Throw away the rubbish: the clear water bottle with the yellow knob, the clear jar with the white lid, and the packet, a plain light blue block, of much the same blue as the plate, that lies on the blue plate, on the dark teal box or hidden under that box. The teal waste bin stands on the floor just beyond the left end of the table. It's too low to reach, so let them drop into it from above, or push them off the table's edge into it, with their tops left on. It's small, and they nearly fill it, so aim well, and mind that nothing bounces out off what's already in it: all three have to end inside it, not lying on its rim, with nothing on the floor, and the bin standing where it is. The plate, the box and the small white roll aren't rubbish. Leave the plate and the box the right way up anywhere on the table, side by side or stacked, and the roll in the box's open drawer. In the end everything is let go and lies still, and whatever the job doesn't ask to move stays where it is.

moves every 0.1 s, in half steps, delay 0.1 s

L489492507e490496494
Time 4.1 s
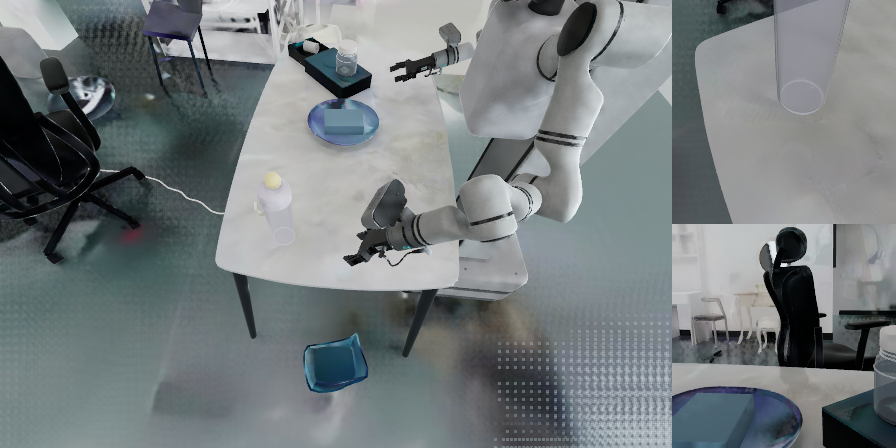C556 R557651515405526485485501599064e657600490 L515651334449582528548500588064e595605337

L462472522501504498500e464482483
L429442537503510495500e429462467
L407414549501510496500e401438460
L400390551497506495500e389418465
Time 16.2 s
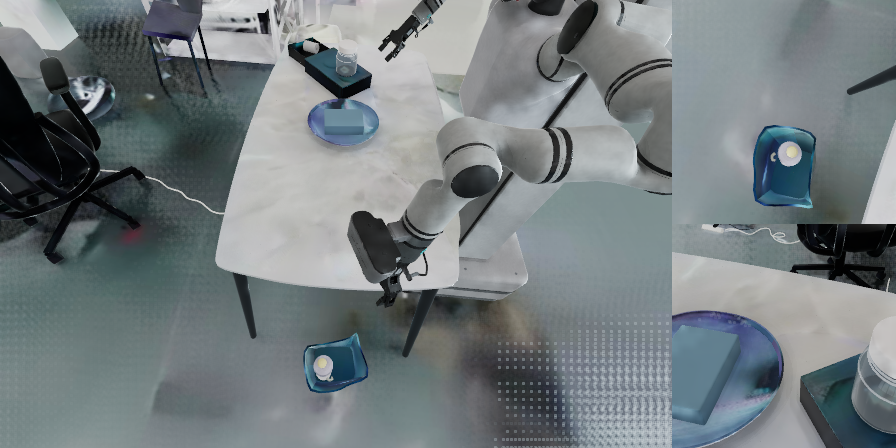C556 R546638525436575484472497596064e650566536 L523640305480598493467500595064e591551308

R470480529517486469500
R470482529514488467500
R467482525515490469500
R467484523513490472500
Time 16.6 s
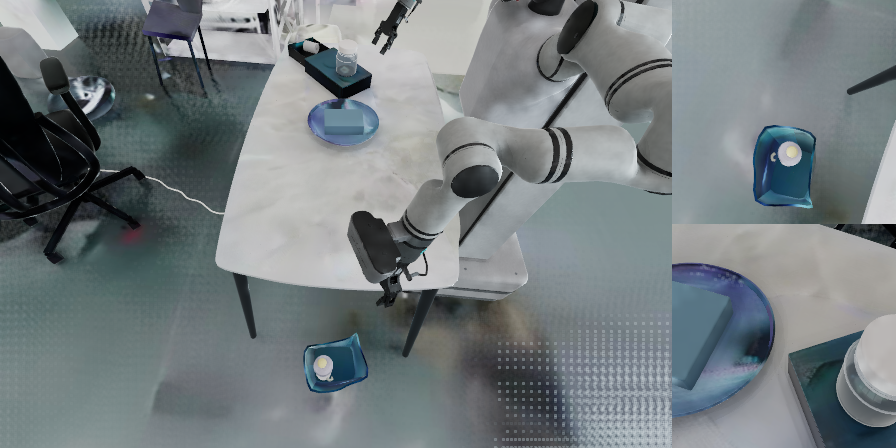C556 R541635531457589487464496593064e628556547 L523640305480598493467500595064e591551308

R465484524511490472500
R464486522511492472500
R467488517510492475500
R475492507506492482500
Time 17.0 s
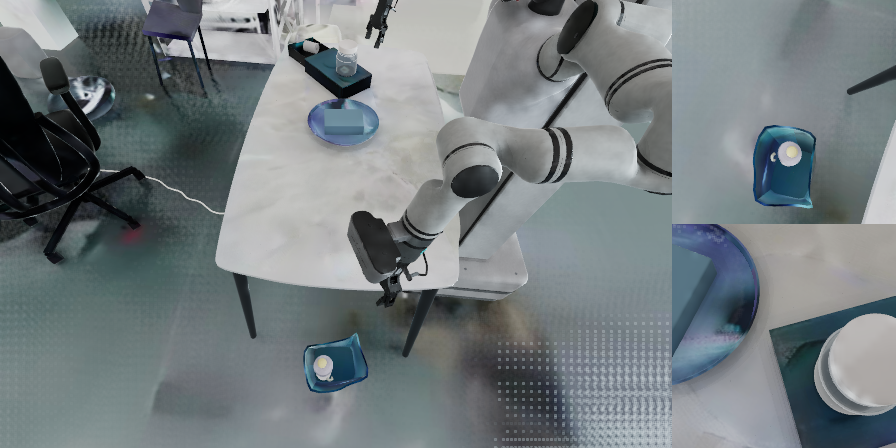C556 R536633537478597494458496591064e606552548 L523640305480598493467500595064e591551308

R479494506505494486500
R484498508505496486500
R485498506505496486500
R487498506503496489500
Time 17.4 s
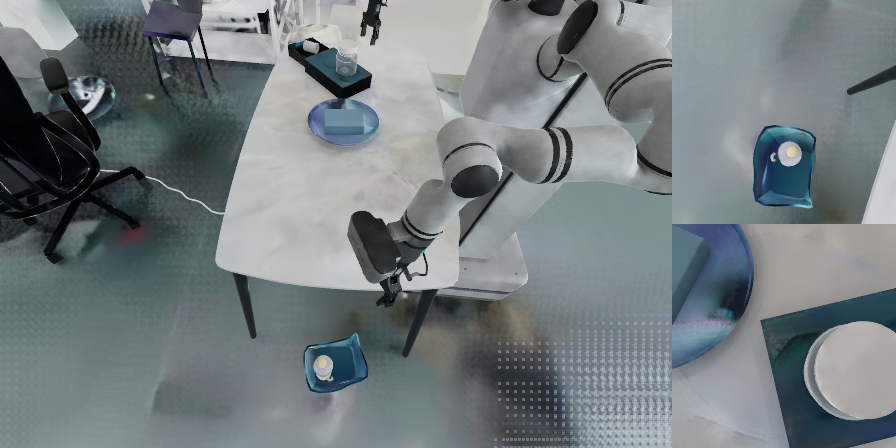C556 R532632539490599497454498589064e593552545 L523640305480598493467500595064e591551308

R490498501
R492498502502498493500
R493500506503498489500
R487498506504498491500
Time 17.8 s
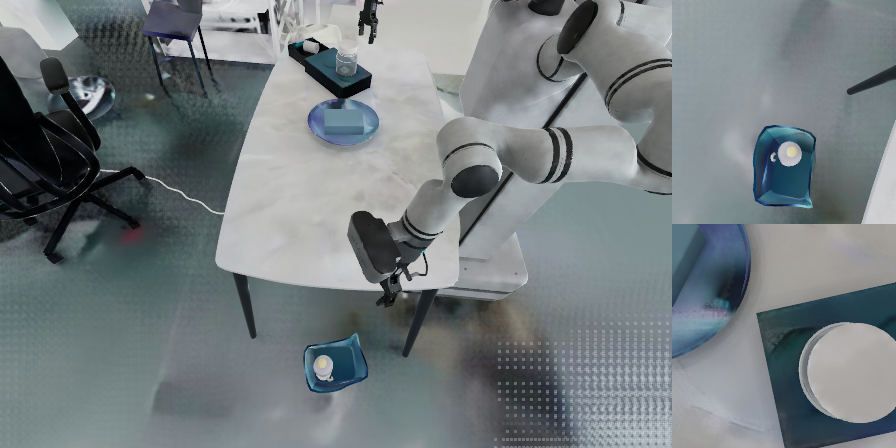C556 R531632541496600499453499588064e586552542 L523640305480598493467500595064e591551308

R492498500503498495500
hold
hold
hold
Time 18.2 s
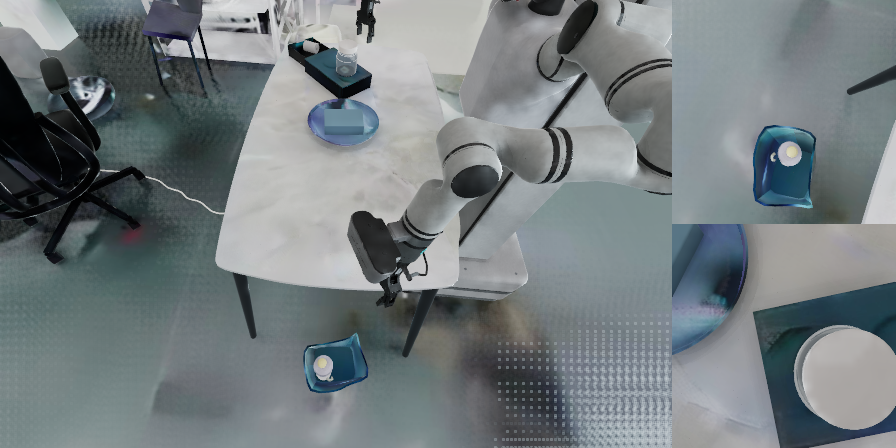C556 R529632541499600500452499588064e581552539 L523640305480598493467500595064e591551308

hold
R488514495
R477524490
R466530480
R461532479
R463524477
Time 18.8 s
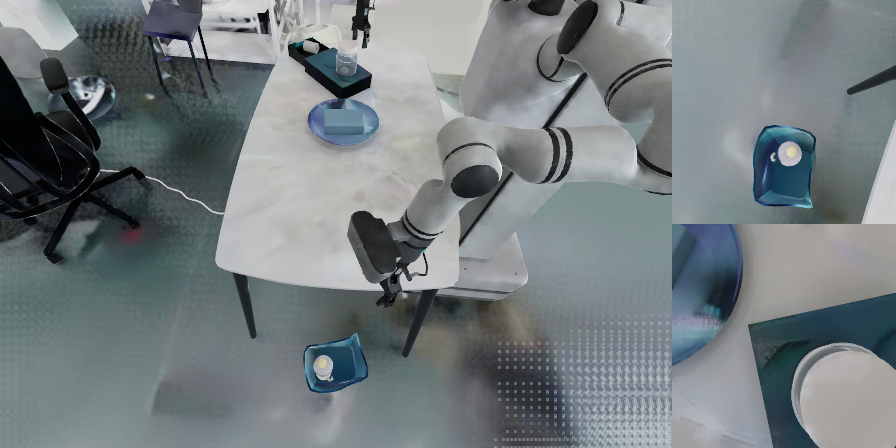C556 R524636539500600501452499588064e577554536 L523640305480598493467500595064e591551308

R465514476
R468506480
R471504483
R482502488500500500493
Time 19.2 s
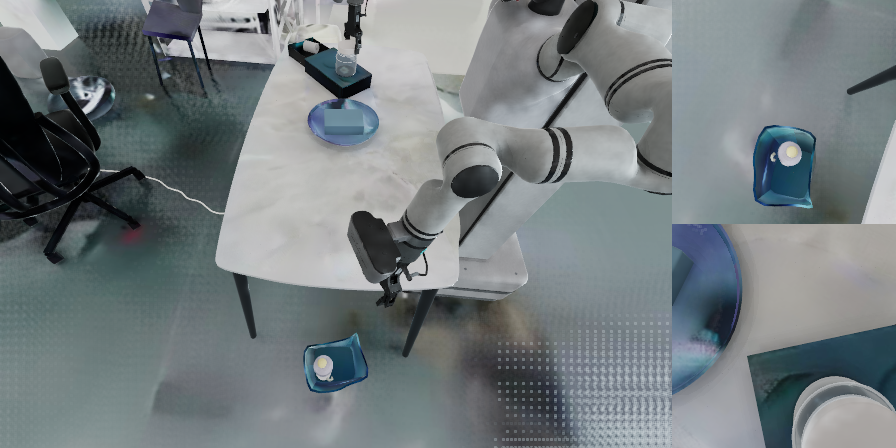C556 R518639535500600501452499588064e570556530 L523640305480598493467500595064e591551308

R492502494498500501493
R498502499498500501486
R499502498500500500493
R499502498500500500493
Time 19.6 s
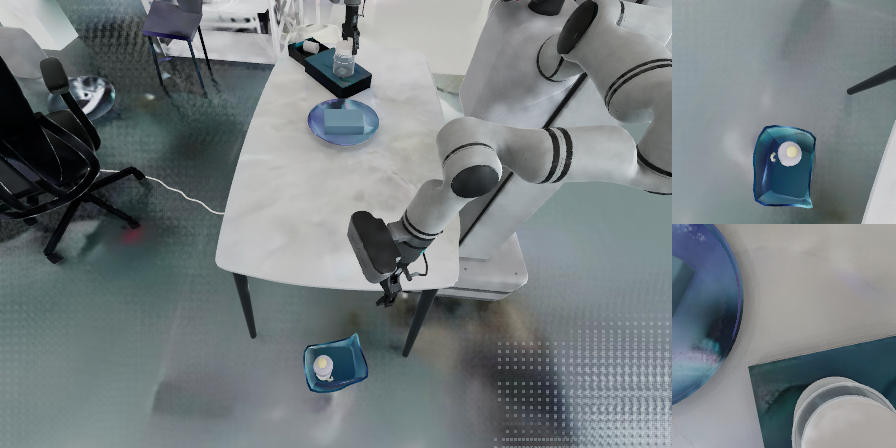C556 R516639534500600500452500588063e568556528 L523640305480598493467500595064e591551308

R500480500500498500493
R500458500
R496446501
R496448499
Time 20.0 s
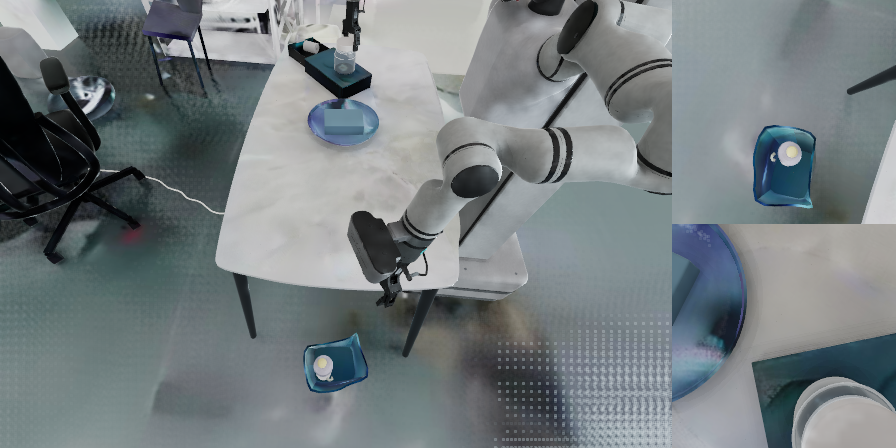C556 R517635534501600500451500587063e568554528 L523640305480598493467500595064e591551308

R498468499
R498488501
R498496501
R498496501
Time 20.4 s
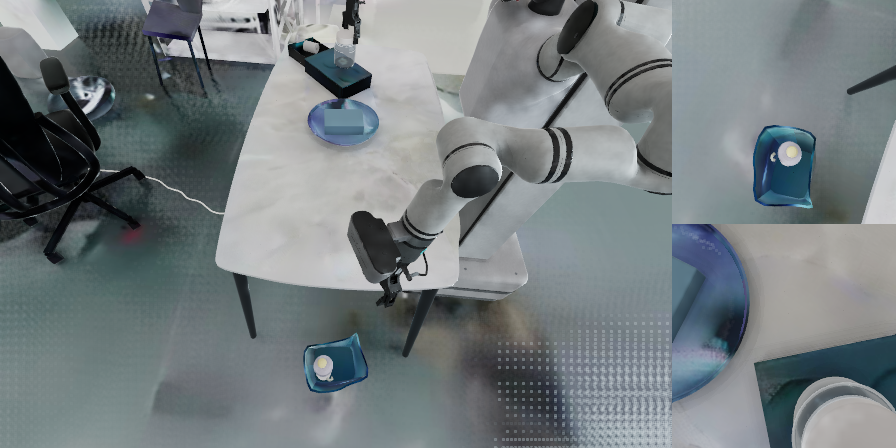C556 R517630534500600500451500587063e568551528 L523640305480598493467500595064e591551308

R498496499
hold
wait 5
R487502474501492502490e492500492
R456510402499466504490e472504466
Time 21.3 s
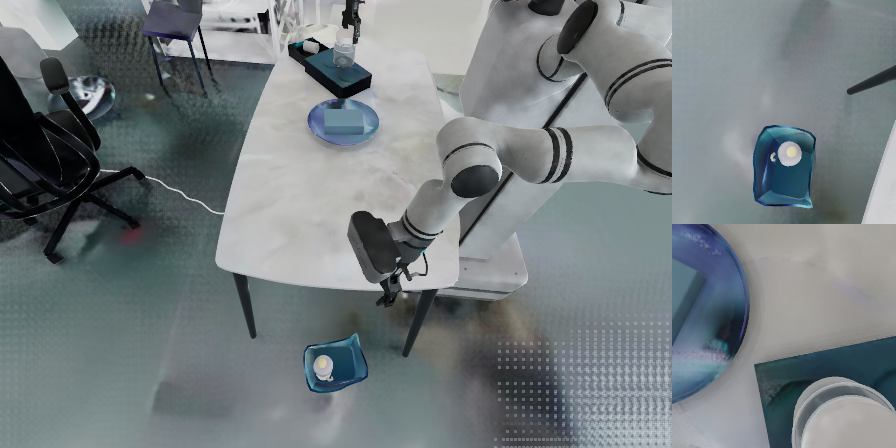C556 R516629534500600501451499587063e567551526 L523640305480598493467500595064e591551308

R429520302498430509490e446506427
R436526209496402509490e433504394
R486532156498384507490e433500363
R511520284499428502490e462500411
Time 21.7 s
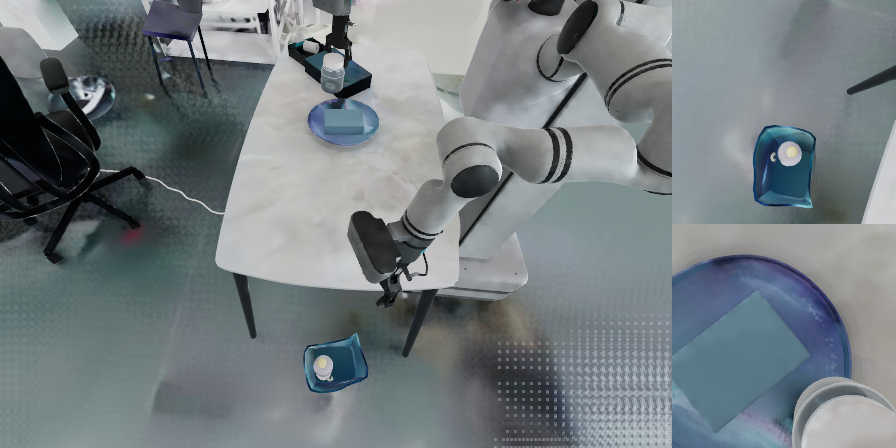C556 R505633490494600499413496550063e558551513 L523640305480598493467500595064e591551308

R558528296500428500490e474498408
R611546276508406500490e478496378
R598532315499428496490e486500407
R602536386505442495490e498498420
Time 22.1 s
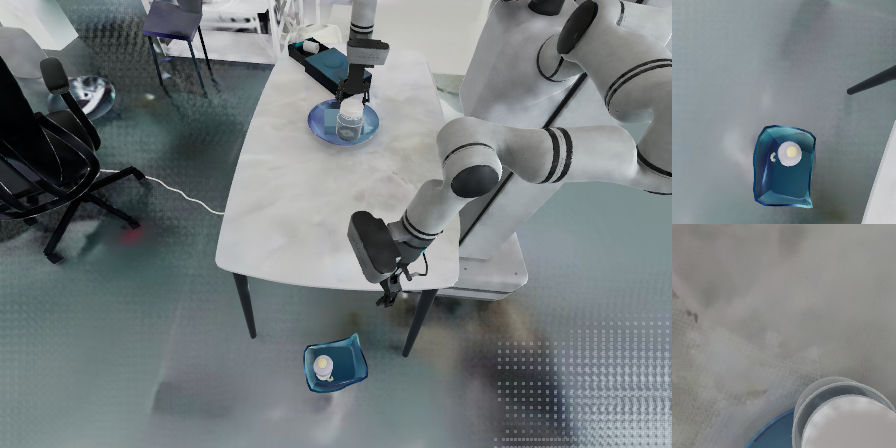C556 R519639444496600495400496493063e552550491 L523640305480598493467500595064e591551308

R614544408511440495490e502496415
R615534412506448492490e505500426
R543516474504480499490e503502472
R506506498
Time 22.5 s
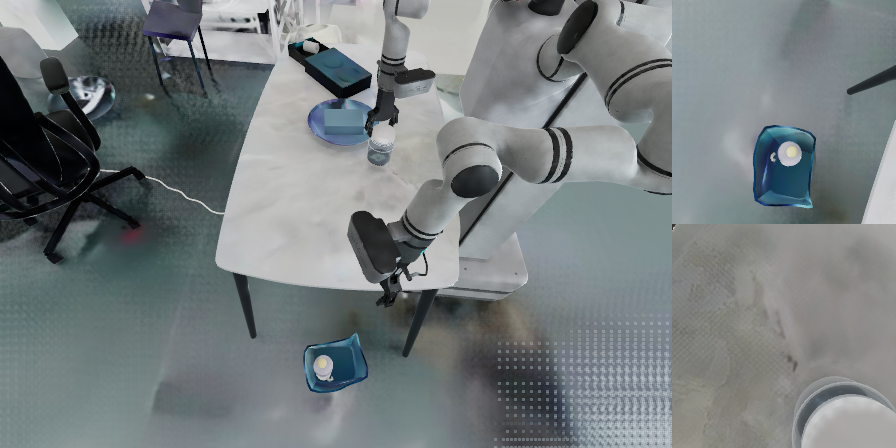C556 R538646428500600500408500460063e552550477 L523640305480598493467500595064e591551308

hold
hold
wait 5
R500514500
R500528500
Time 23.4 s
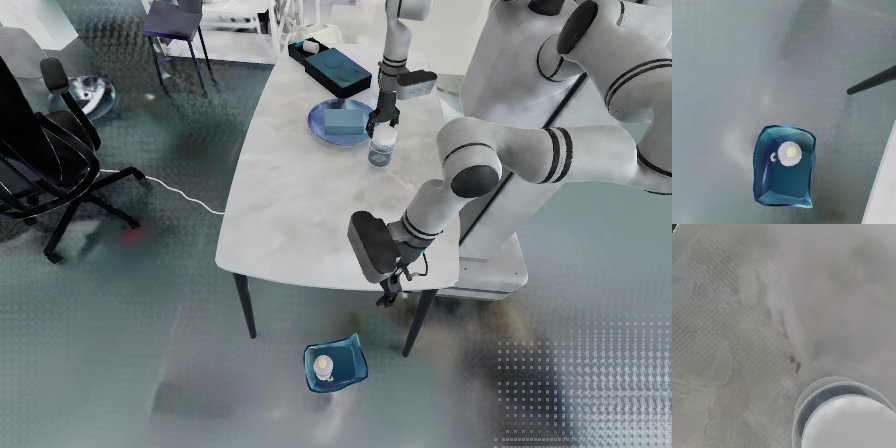C556 R538647428499600500409499459063e552551477 L523640305480598493467500595064e591551308

R504532499
R503530497
R501522498
R502516499
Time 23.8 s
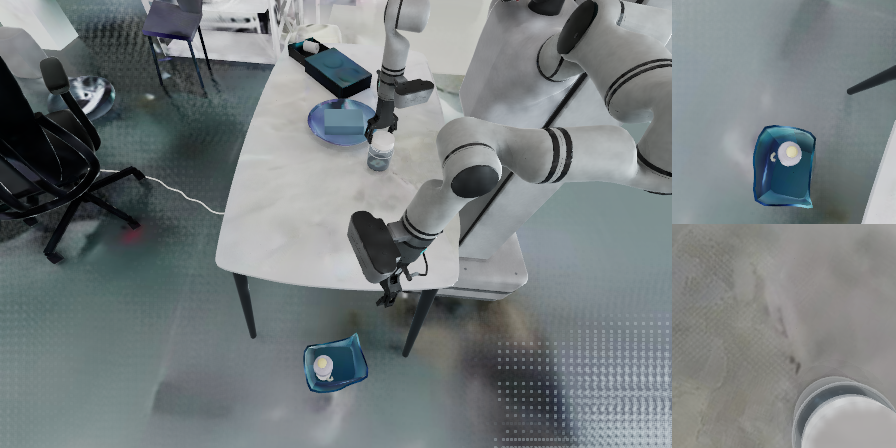C556 R538652428499600500409499460063e552554476 L523640305480598493467500595064e591551308

R502508499499500498514
R502504499
hold
R503500497
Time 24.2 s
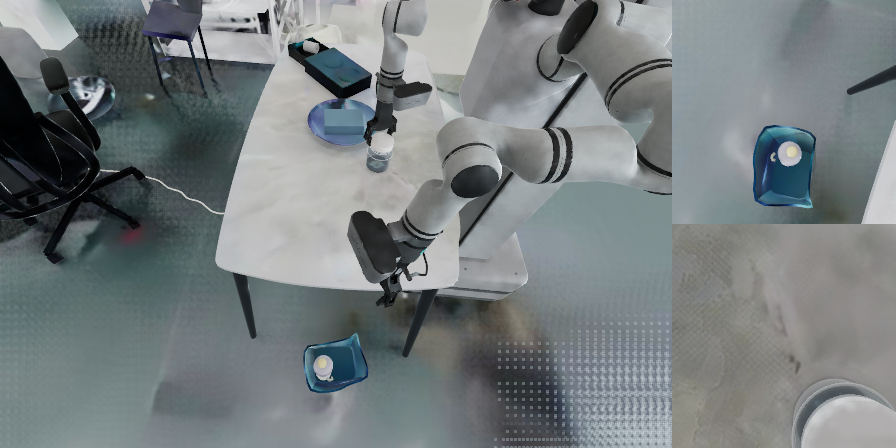C556 R538654429500600500409499460063e552555476 L523640305480598493467500595064e591551308

R503500497
R495482514
R487462530
R481450532
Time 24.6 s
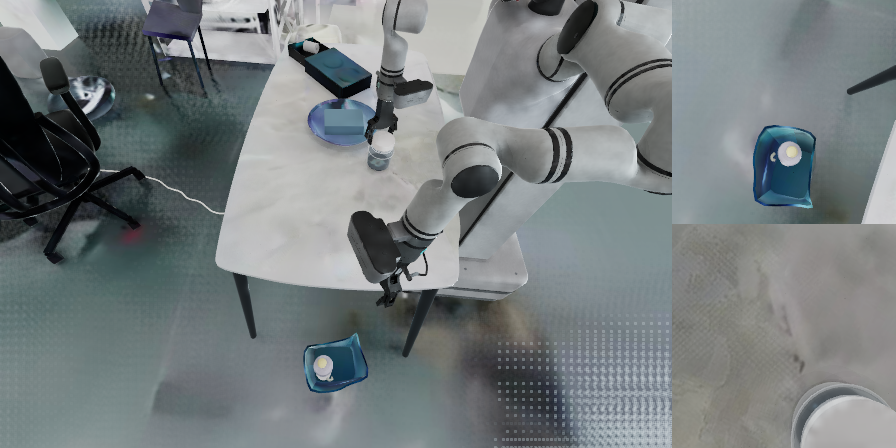C556 R538651430500600500409500459063e552554478 L523640305480598493467500595064e591551308

R486448524
R493468512
R495488505
hold
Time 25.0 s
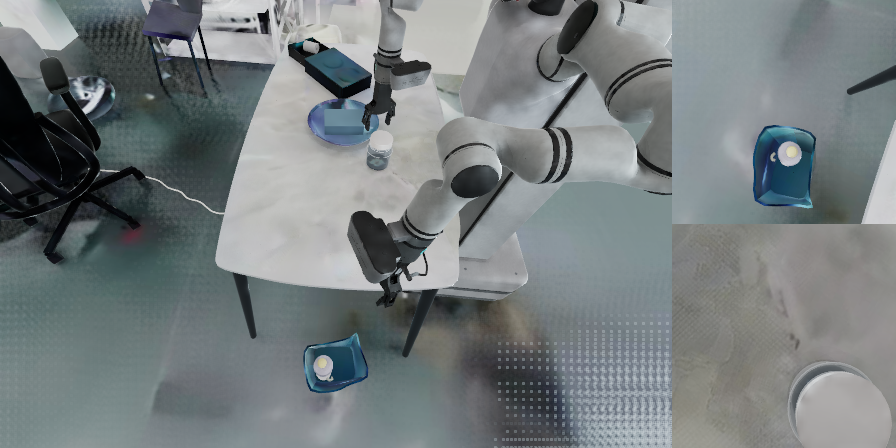C556 R536644434500600500408500460063e552549482 L523640305480598493467500595064e591551308

hold
hold
R481504515499504502500e500502515
R440516561495518503500e500510556
R396534633491534504500e507520606
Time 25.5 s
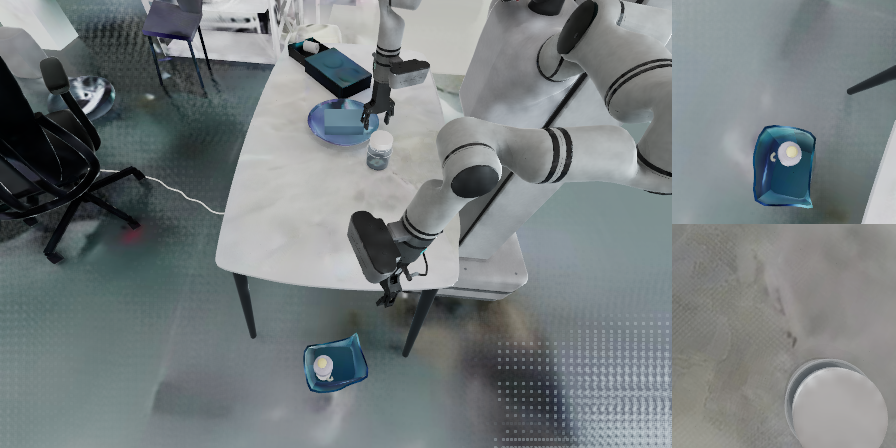C556 R533644436500600498408499462063e552549486 L523640305480598493467500595064e591551308

R382550705494548508500e522526639
R406558748501550510500e540526643
R444554742506542509500e546520620
R479536673505528505500e537512577
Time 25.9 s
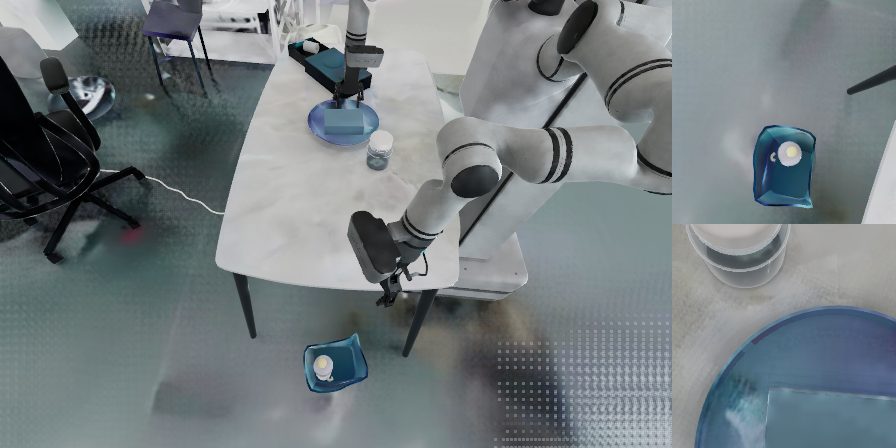C556 R513654477493600496401493489063e556554509 L523640305480598493467500595064e591551308

R495514574502512501500e517504533
R498502515
hold
hold
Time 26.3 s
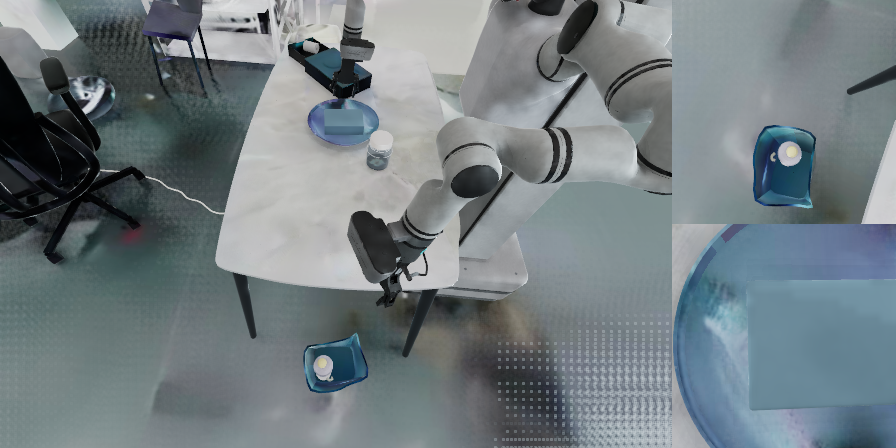C556 R511658492491600499400491498063e560555517 L523640305480598493467500595064e591551308

hold
L500506515501506498500e494506502
L495520553505518495500e481522505
L491534606510532491500e461542510
L490544658513550488500e442560522
L493544694513564486500e423572537
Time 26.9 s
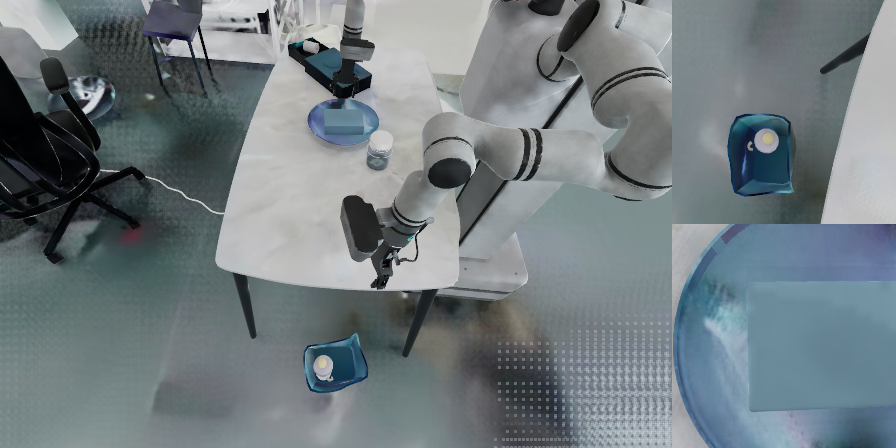C556 R511658492491600499400491498063e560555517 L522645320485599501484497599064e585557311

L502536719513578486500e405576556
L516522732509590487500e397574579
L531510728504594491500e396566600
L543496712499598496500e403554617
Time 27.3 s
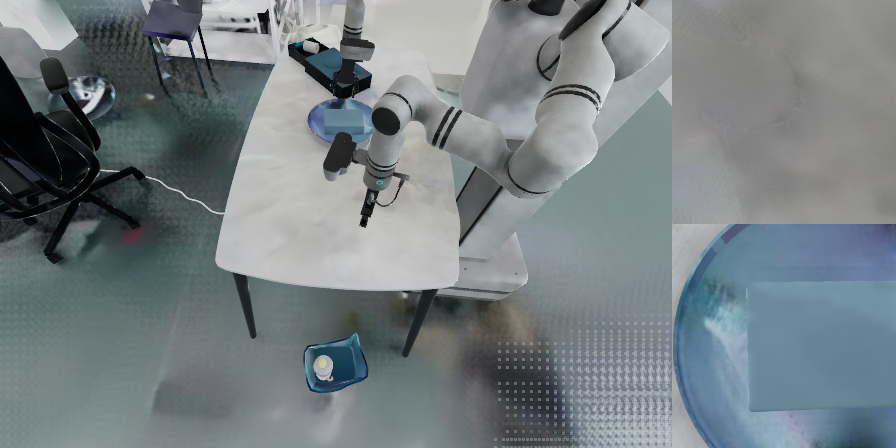C556 R511658492491600499400491498063e560555517 L525651364500599512540489591064e567571323

L553486685496598501500e417542625
L556482659493592506500e434530627
L554480626490582511500e451520620
L548480595490570511500e468512606
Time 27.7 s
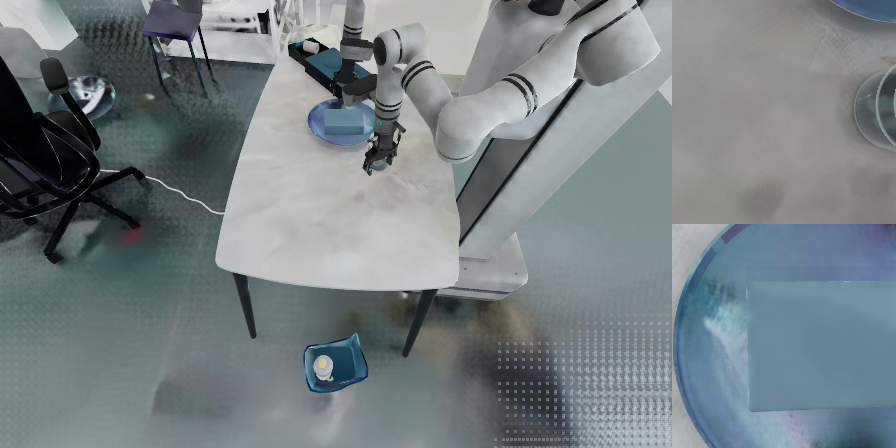C556 R511658492491600499400491498063e560555517 L536649399505600505589493545064e551579347

L536484567492550508500e482506581
L520490538495530505500e490502548
L508496514499512502500e496500518
hold
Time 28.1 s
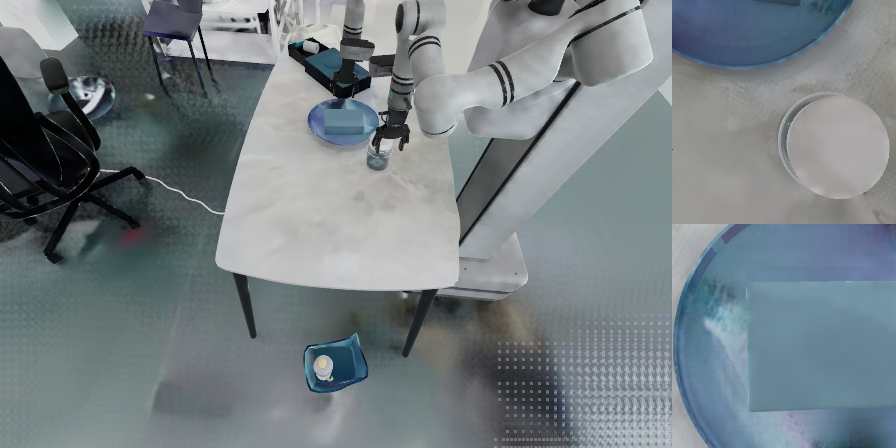C556 R511658492491600499400491498063e560555517 L542646411501600500599499516064e547580362

hold
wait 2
L496508509
L492516517
L493520522
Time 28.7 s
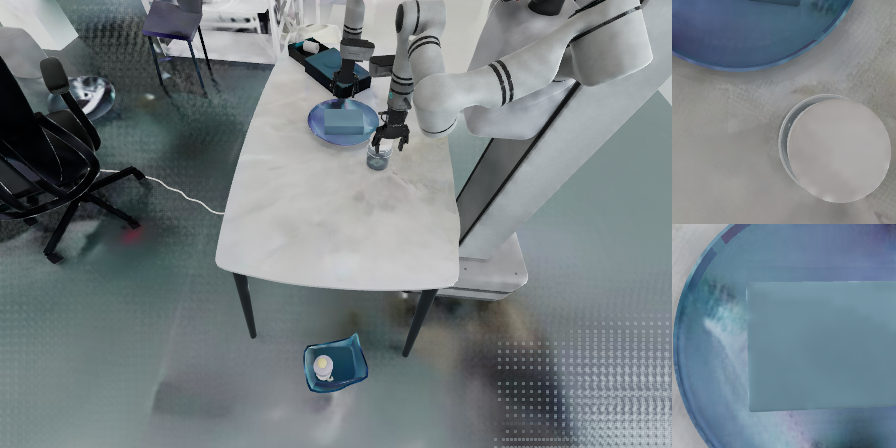C556 R511658492491600499400491498063e560555517 L542647412500600500599500516064e547581363

L493520522
L496512516
L496510518
L493512522
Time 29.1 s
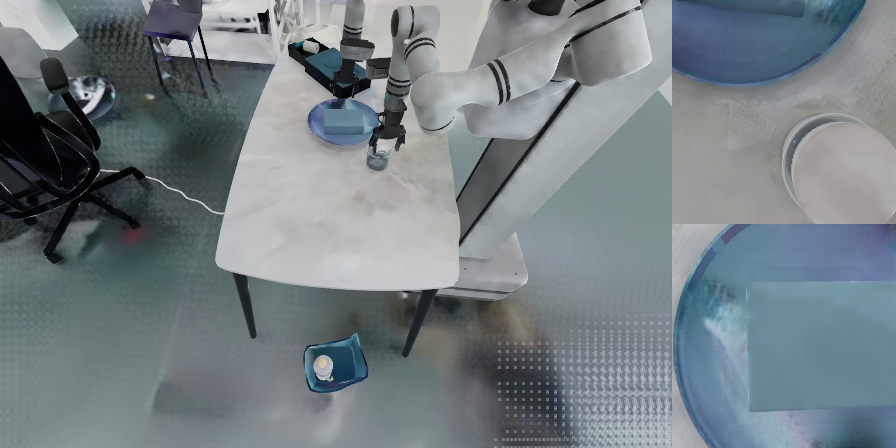C556 R511658492491600499400491498063e560555517 L540651416500600500599500516064e547582366

L495512528
L495512528
L496508518
L496504518
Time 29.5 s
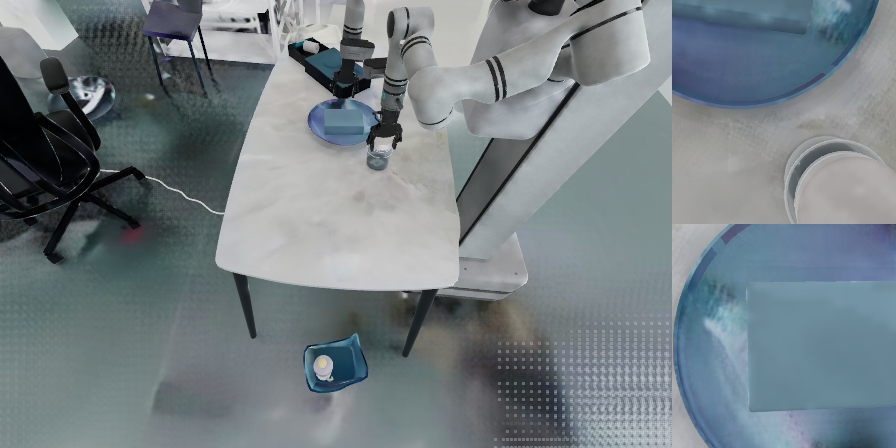C556 R511658492491600499400491498063e560555517 L539653420500600500599500516064e547582371

L496504524
L496504530
L499502519
L500500506501502502493
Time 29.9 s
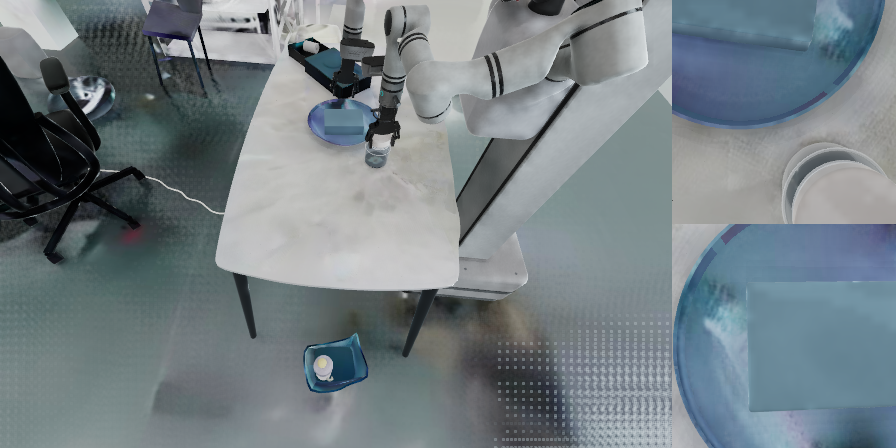C556 R511658492491600499400491498063e560555517 L539654424500600500599500516064e547581374

L498500501500500500493
L498500501500500500486
L500500500500500500493
L500500500500500500493
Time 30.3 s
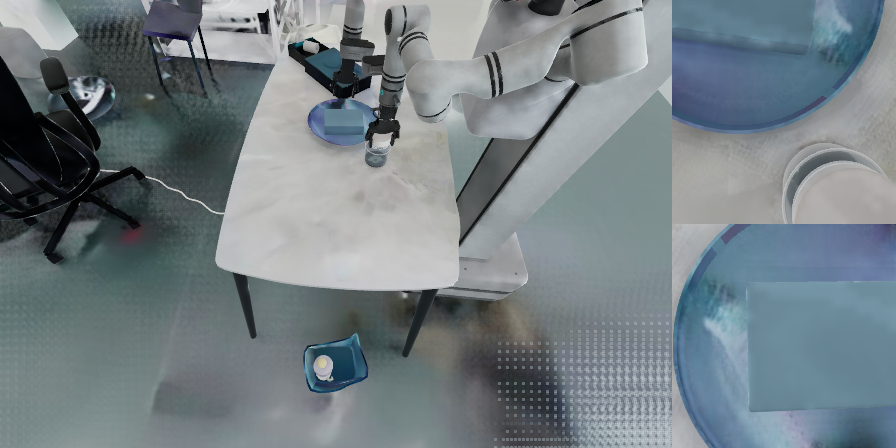C556 R511658492491600499400491498063e560555517 L539654425500600500599500515062e547581375

L500476500500500500493
L500452500
L499444502
L498448501
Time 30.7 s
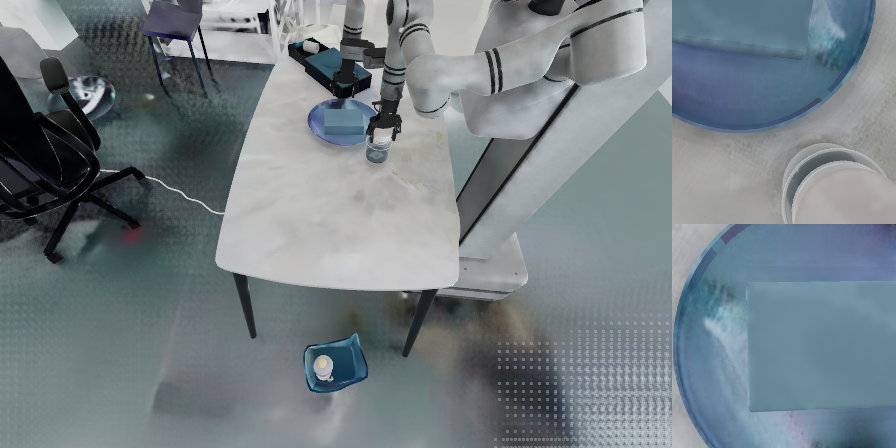C556 R511658492491600499400491498063e560555517 L539648425500600500599500515062e546579375

L498470499
L498490499e494486493
Le496490493
hold
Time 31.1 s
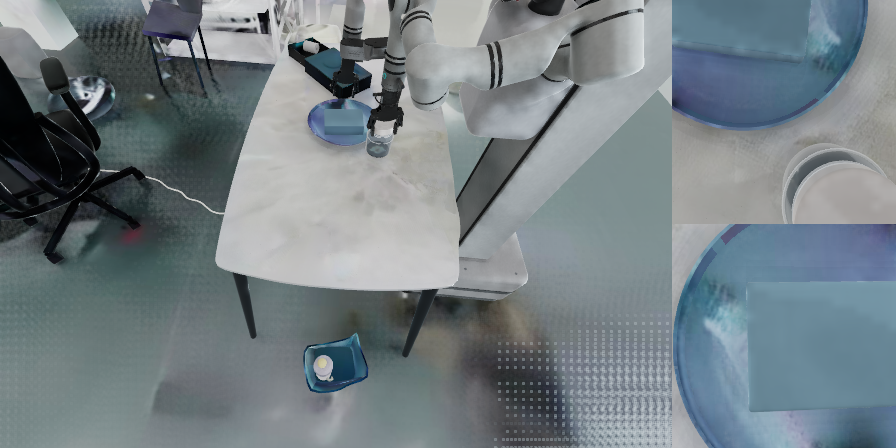C556 R511658492491600499400491498063e560555517 L539643425500600499599500515062e544575376

hold
hold
L493498498502492499490e500502492
L471496485508474500490e501508473
L442498461512448499490e507518448
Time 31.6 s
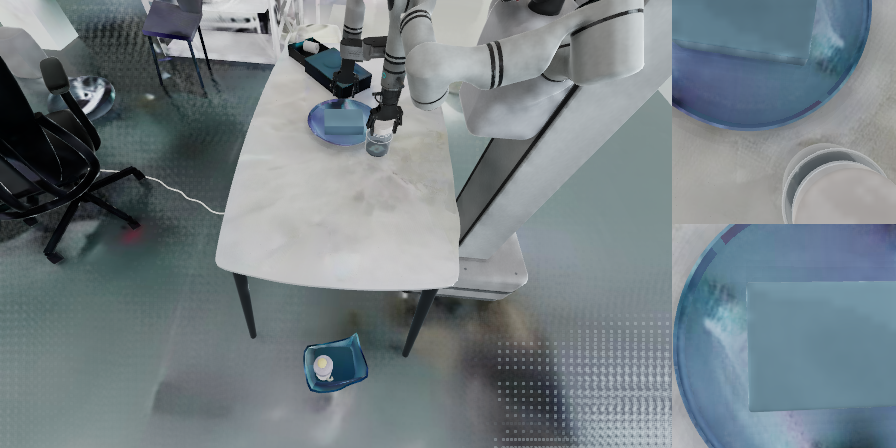C556 R511658492491600499400491498063e560555517 L537642425500600501598499520062e544575374

L417500429512424499490e514526428
L403504389512406499490e523530413
L399510343510390497490e536532400
L409518296505378497490e550530392
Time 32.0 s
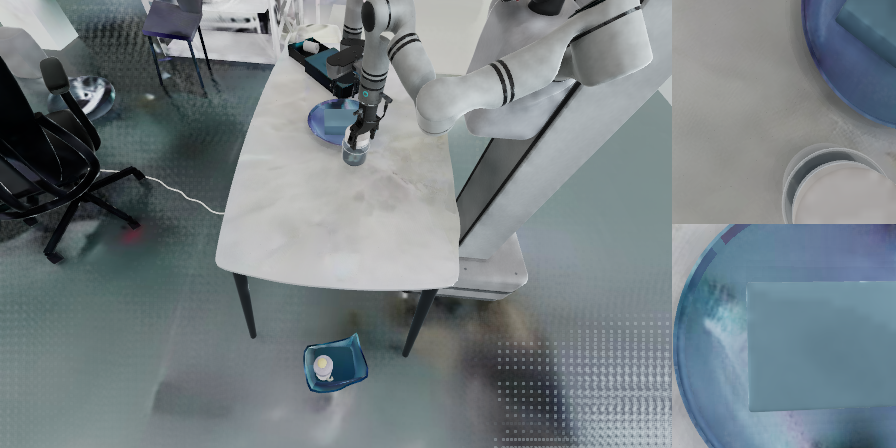C556 R511658492491600499400491498063e560555517 L520642408497599511570494571062e548580359

L436522258501374496490e564526390
L474524230497374497490e577522393
L513520219493378498490e586516401
L550512226491386496490e585508415
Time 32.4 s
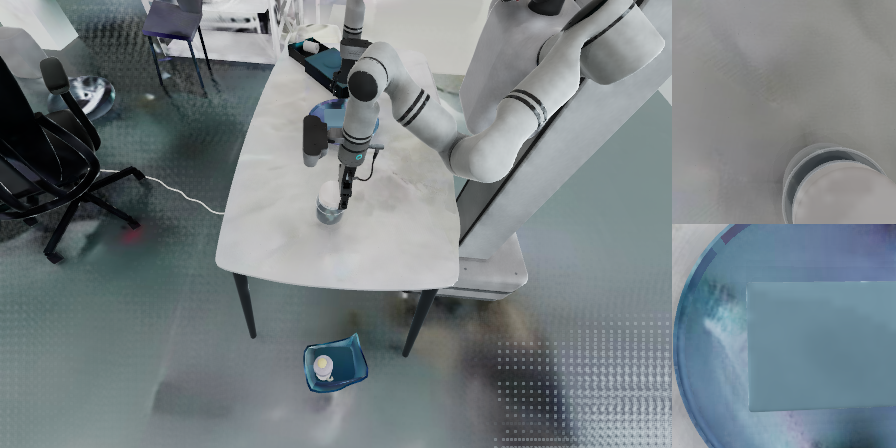C556 R511658492491600499400491498063e560555517 L508645359489599506486492599062e561585338

L575504253489398497490e581500429
L585498298487416497490e570496444
L575494352489440499490e554494461
L550494414494466500490e534494479
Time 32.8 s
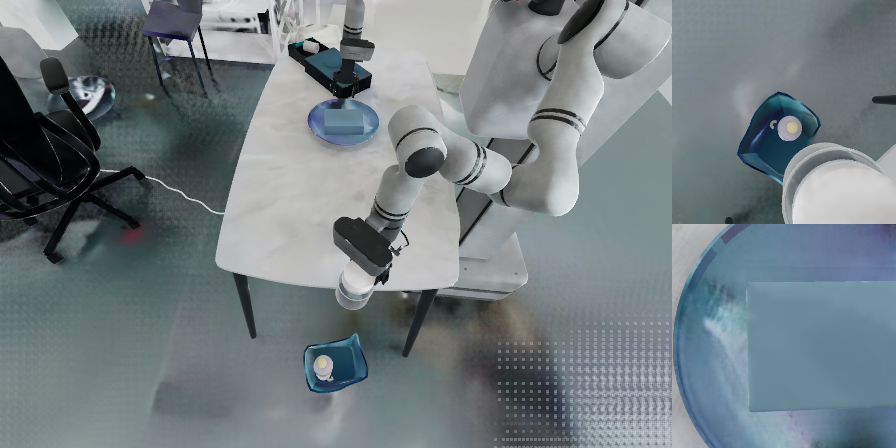C556 R511658492491600499400491498063e560555517 L522645313490599492426498567062e576586325

L522498465498486499490e512496491
L506500492
hold
hold
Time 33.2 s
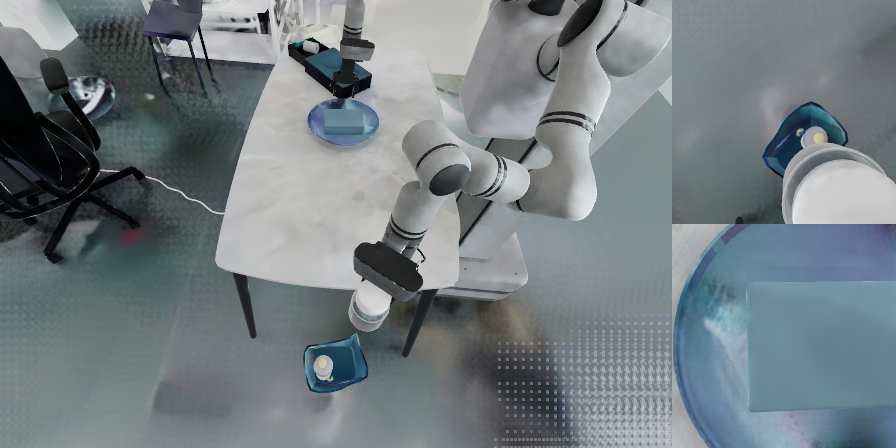C556 R511658492491600499400491498063e560555517 L526645306492599489419500559062e579585323

hold
L498506499e498500501
L487522497502500501490e497504505
L476544496505498503490e492510510
L472566495e490514515
L473584493503498503490e489518520
